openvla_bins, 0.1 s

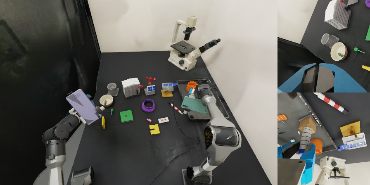R 402 15 944, 27 11 95, -89 -34 30, 28. L -256 53 736, 16 -35 92, 43 87 25, 52. Camera 858, -1 -66 -75

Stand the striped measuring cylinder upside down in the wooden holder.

128 128 128 128 128 128 30 128 128 128 128 128 128 90
